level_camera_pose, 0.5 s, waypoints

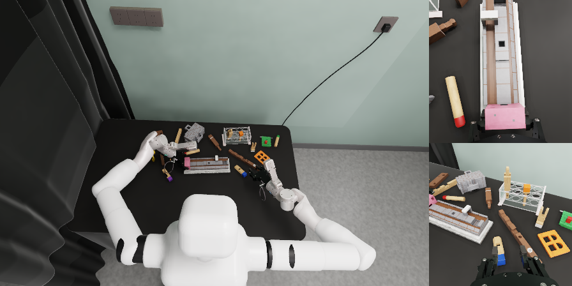R 238 1167 579, -43 43 80, 88 0 47, 35. L -123 1254 655, 50 87 2, 6 -1 -100, 56. Camera 1309, 2 85 53, 100 -3 0
R560792395457543580588500547035 L469814414550587502506499400056

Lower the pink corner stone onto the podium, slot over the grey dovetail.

R560792395457543580588500547036 L469816414550587502506499400054
